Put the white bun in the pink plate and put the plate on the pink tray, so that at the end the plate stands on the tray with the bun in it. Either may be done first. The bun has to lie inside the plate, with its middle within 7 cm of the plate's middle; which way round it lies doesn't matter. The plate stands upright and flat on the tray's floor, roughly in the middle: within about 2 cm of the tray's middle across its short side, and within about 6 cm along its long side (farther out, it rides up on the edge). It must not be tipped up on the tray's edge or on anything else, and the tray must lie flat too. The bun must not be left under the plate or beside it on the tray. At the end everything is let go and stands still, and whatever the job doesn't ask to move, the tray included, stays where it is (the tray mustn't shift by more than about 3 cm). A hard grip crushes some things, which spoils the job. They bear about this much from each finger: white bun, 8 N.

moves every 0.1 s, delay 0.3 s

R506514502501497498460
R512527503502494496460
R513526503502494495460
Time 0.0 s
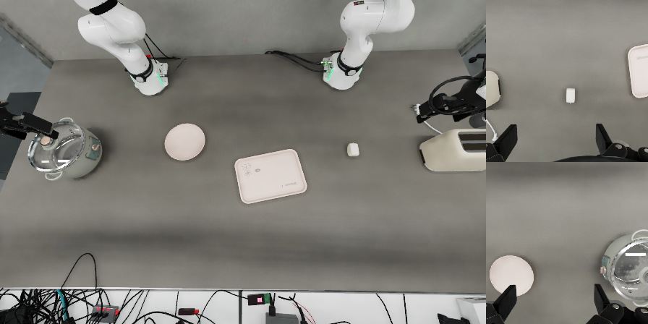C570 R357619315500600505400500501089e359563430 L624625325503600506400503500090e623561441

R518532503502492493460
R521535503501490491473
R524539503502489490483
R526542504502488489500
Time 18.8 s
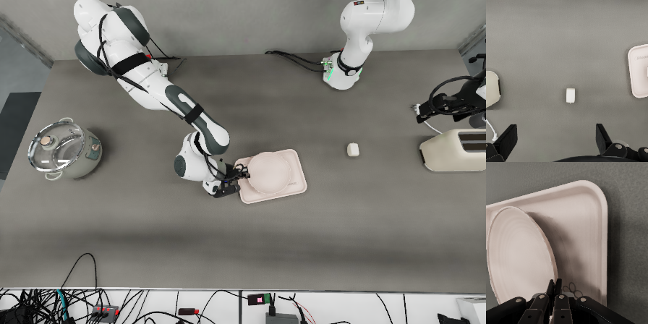C570 R497723315561578512423562488004e398608388 L624625325503600506400503500090e623561441

R503500498
R502499500
R501499502
R501498502
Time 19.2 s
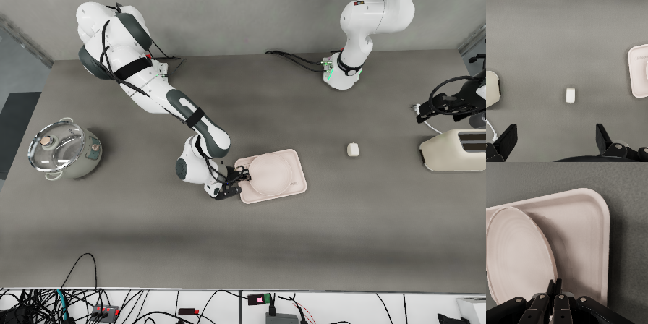C570 R498725313562578511424563485004e398610387 L624625325503600506400503500090e623561441

R500498502
R500498502
R499499502
R499499502
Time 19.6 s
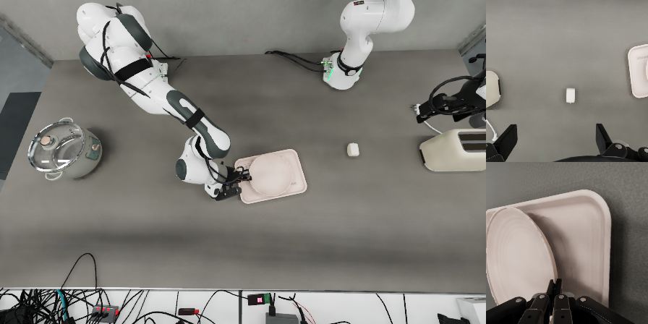C570 R499725313563577511424564486004e398611386 L624625325503600506400503500090e623561441

R499499502
R499499502
R499499502
R499499502
R498499501
R498499501
R498499501
R498499501
R495495501500500501540 L500514505500500500475
R492491500500500501540 L499528510500500500475
R492491500500500501540 L499530510499500500476
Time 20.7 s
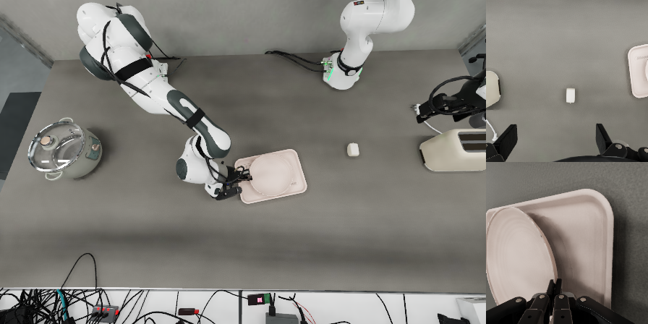C570 R499725313563577511425564486004e398611387 L624625325503600506400503500090e623561441

R488487499500500501540 L499536515499501500492
R485485500501500501540 L499538519
R482483500501500500540 L499540523497501501500
R484487501502500500535 L499529521497501501500
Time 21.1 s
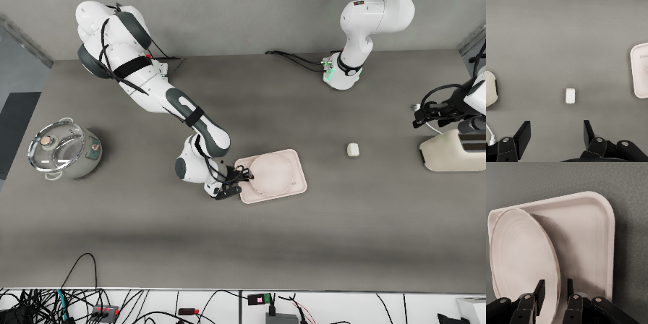C570 R499722313563577510424564485035e398609387 L624632326503600507400503501065e623561441

R479482501502500501522 L499530523497501501500
R476477502502499502510 L499531524497501501500
R472471502502499503500 L499537524497501501500
R475475504502499503500 L499529521497501501500
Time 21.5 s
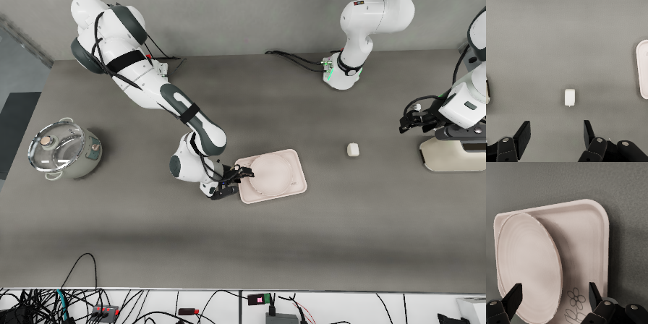C570 R495718312563577509424564486084e396605388 L624644329503600507400503501065e623561443

R471475505503499504500 L499531521497501501500
R467477507503500505500 L499532521497501501500
R463476506503500507500 L499537523497501501500
R468482506503500506500 L499529520497501501500
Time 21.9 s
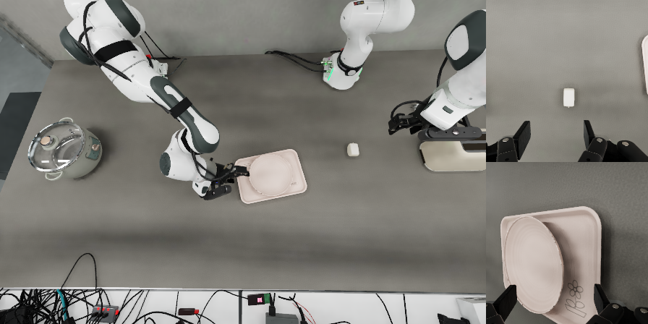C570 R490710310562578508424563485088e393599391 L623655333502600506400502502065e624560446

R466482507504500507500 L500530521497501501500
R462483508504500508500 L500531520497502501500
R457482508504500509500 L500535522497502501500
R464486507503500508500 L500527519497502501500
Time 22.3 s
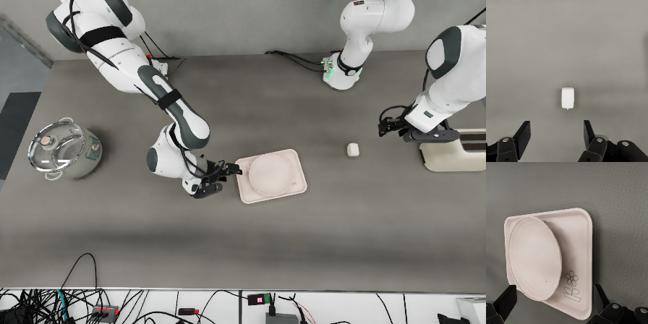C570 R483703310561579507422561486088e390592394 L623667337502600505400502502065e624560447

R463485508503500509500 L500529519497502501500
R461484508503500509500 L500531518497502501500
R458482508503501510500 L500537519497502501500
R464486507503501508500 L501529516498502501500
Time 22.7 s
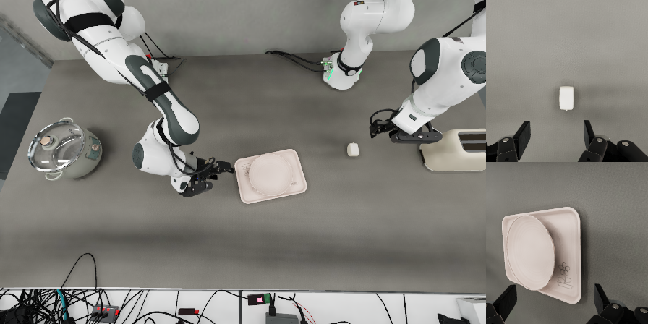C570 R474697310558581507420559487088e386586398 L622678341502600504400502503065e624560447

R463484507503501508500 L501533514498502501500
R461484507503500509500 L501536512498502501500
R460484507503500509500 L501540511498502501500
R464485506503501508500 L501537510
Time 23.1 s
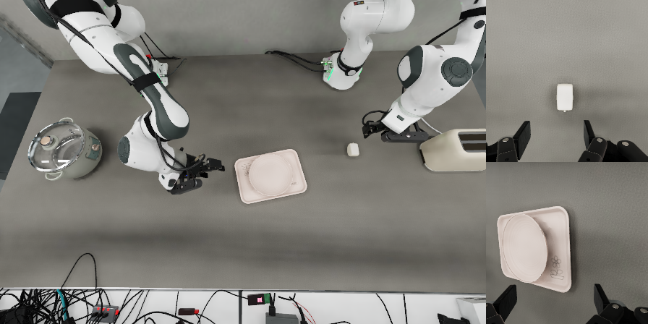C570 R465691311555583506417555488088e383581402 L622688346501600502400501503065e624560447

R467487506503501508500 L501533507
R471490506503500507500 L501527504
R474493506503500507500 L501523502
R477495505502500507500 L501519502
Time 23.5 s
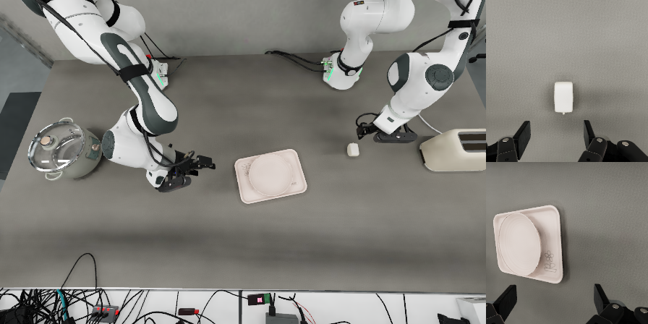C570 R457686311552585506415552489088e380577406 L622698349501600501400501504065e624561444

R479496504502500507500 L500516502
R481497504503500506500 L500514502
R482497504503500506500 L500513502499502501500
R482497503503501506500 L500512502
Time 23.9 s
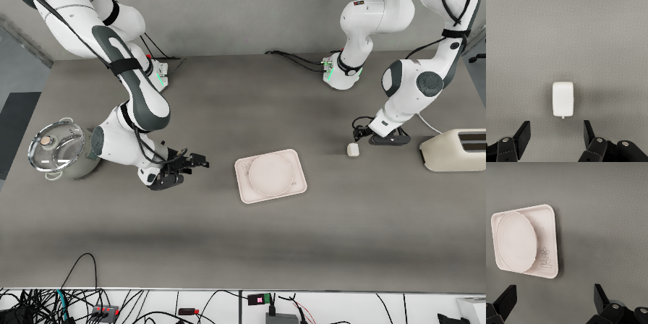C570 R452683312550586506414550489088e378575408 L622705350501600501400501504065e623561439

R481497503502501506500 L500512503
R483498503502500506500 L500510503
R485499503503500506500 L500508502
R487500503503500506500 L500505501
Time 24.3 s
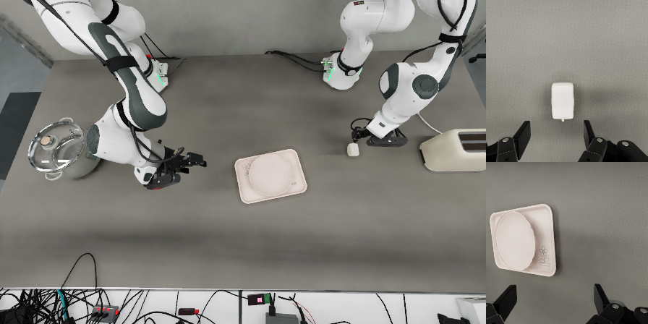C570 R450682312550587506414550489088e377574409 L622708350501600500400501505065e623562436

R488501502503500506500 L500503501
R489501502502500506500 L500502501
R489501502502500505500 L500502501
R491500501502500504500 L500502501
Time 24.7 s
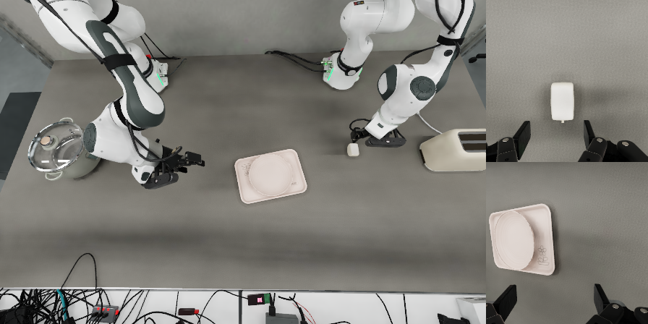C570 R448681312549587506414549489088e377573410 L622709350501600500400501505065e623562435

R494500500501500503500 L499502501
R497500498 L498501501
R500500498 L498501501
R502500498 L498500500
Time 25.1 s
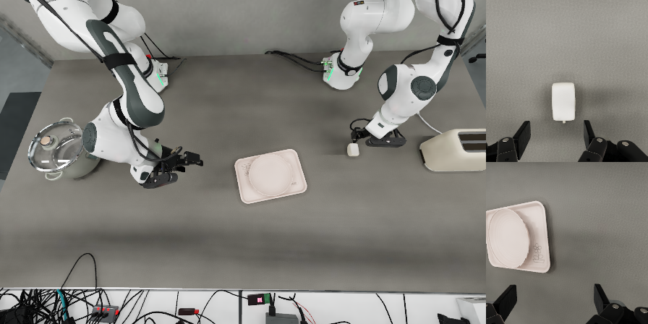C570 R446681313546589508412546490088e376573410 L623710350501600500400501506065e623562435

R502500498
R502500499
R502501499
R502502499
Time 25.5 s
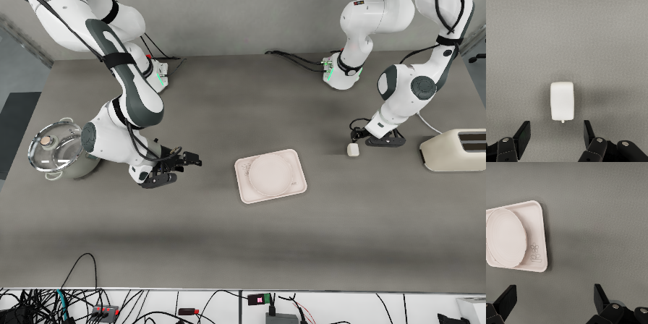C570 R445681313545589508411545490088e376573410 L622710351501600500400501506065e623562435

R502502499
R502502499
R502502499
R502502499
R502502499
R502502499
R501502499
R501502499
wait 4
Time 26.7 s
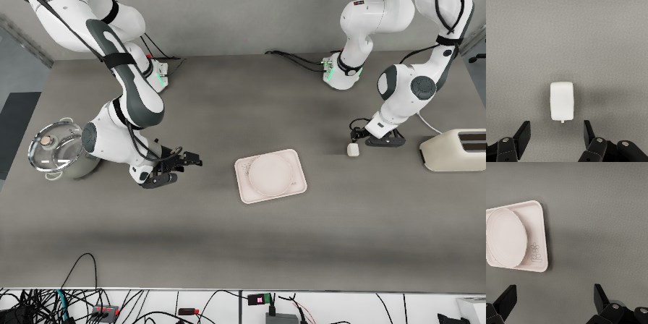C570 R445681313545589508411545490088e376573410 L622710351500600500400500506065e623562435

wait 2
L498509494
L497519489
L497530488
L497536489
L497536491
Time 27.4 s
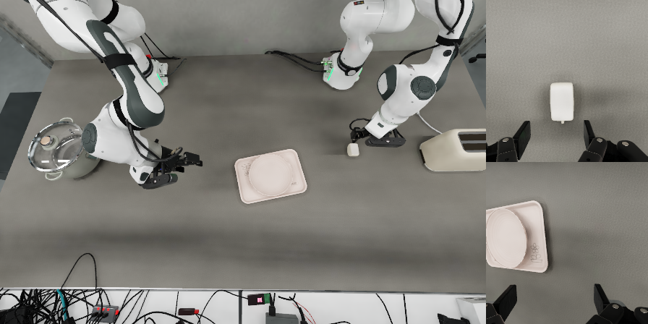C570 R446681313545589508411545490088e376573410 L622710350500600499400500506065e623562434

L498529492
L498523494
L497517495
L497513497
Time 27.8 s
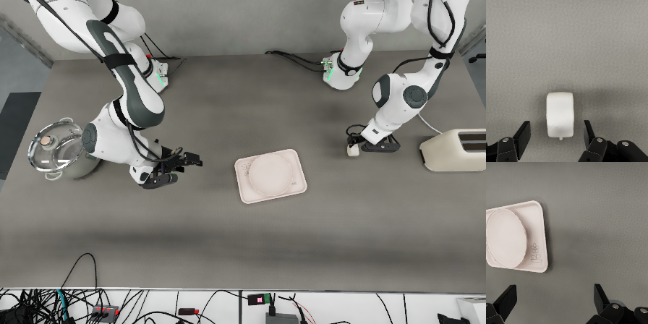C570 R446681313545589508411545490088e376573410 L622719348501600499400501505065e622565425

L496512498
L496509499
L496510499
L496510499
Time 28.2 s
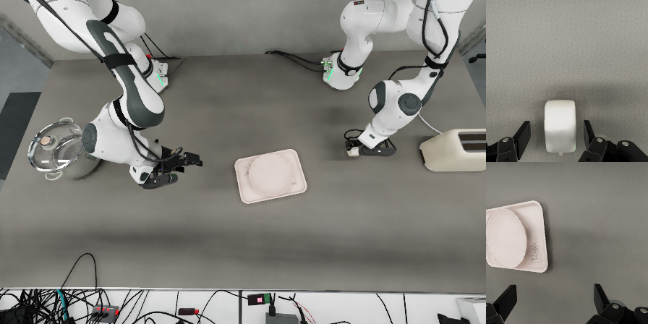C570 R446681313545589508411545490088e376573410 L622724347501600500400501505065e621567418

L496510499
L496508499
L496506499
L496504498
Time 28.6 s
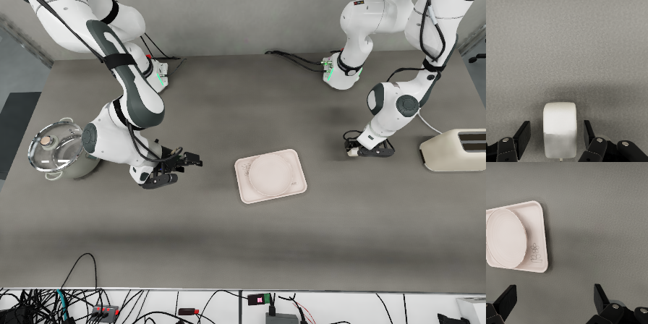C570 R446681313545589508411545490088e376573410 L622727347501600500400501505065e621568416

L496502498
L497501499
hold
hold
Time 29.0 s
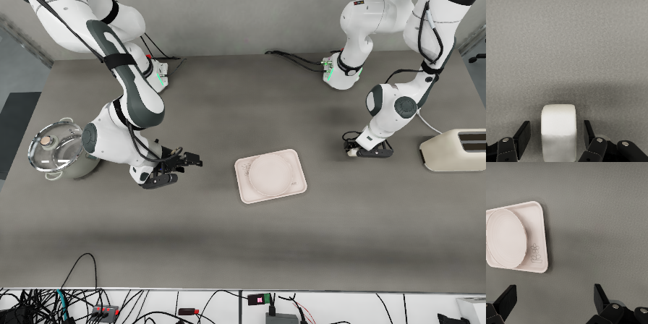C570 R446681313545589508411545490088e376573410 L622728347501600500400501505065e621569415

hold
hold
hold
hold
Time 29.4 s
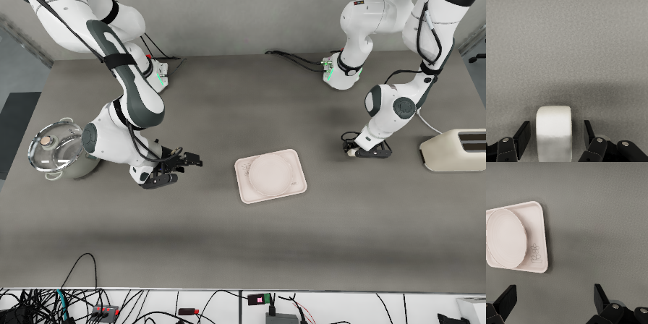C570 R446681313545589508411545490088e376573410 L621728347501600500400501506065e621569414

hold
hold
hold
L499500500500500500468
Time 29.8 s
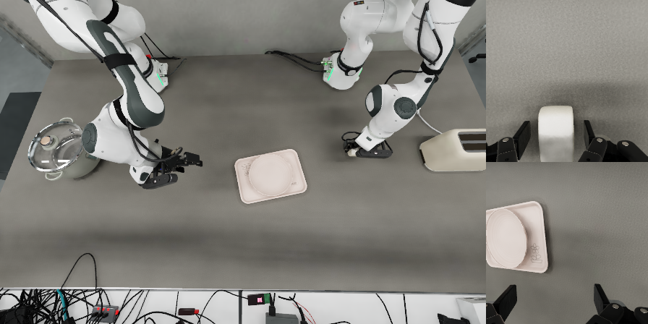C570 R446681313545589508411545490088e376573410 L621728347500600500400500506065e621569414

L500500500500500500468
L500500500500500500469
L500500500500500500485
hold
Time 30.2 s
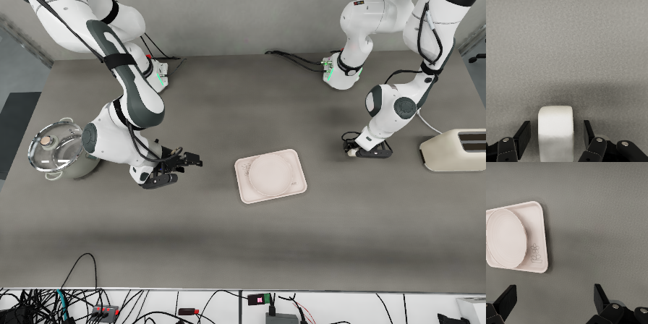C570 R446681313545589508411545490088e376573410 L621728347500600500400500506056e621569414

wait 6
L500495500
L500489500
L498476500
L497464500
L493449501
L489437502
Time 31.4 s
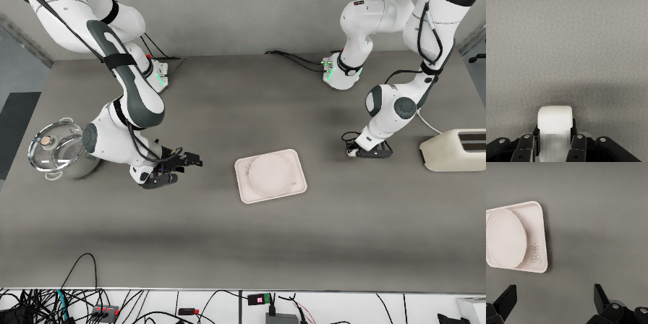C570 R446681313545589508411545490088e376573410 L621728346500600500400500506033e621569415

L490447504
L493462506
L496478509
L498490511
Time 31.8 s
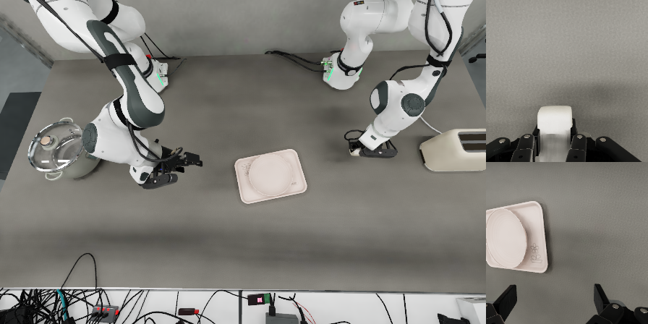C570 R446681313545589508411545490088e376573410 L620718344499600500400499506033e621566421

L498495512
L498495511
L499493508
L501492505
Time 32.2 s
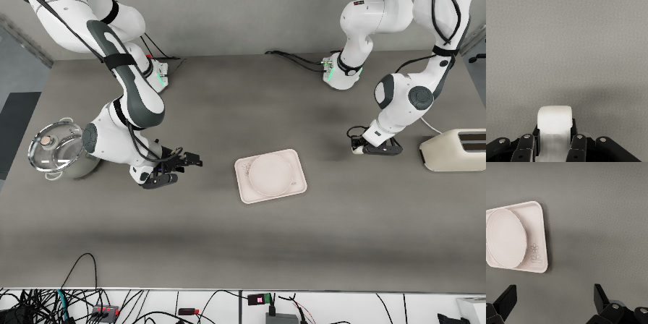C570 R446681313545589508411545490088e376573410 L619712343499600499400499507033e622564427

L503493503
L504495502
L503498501
hold
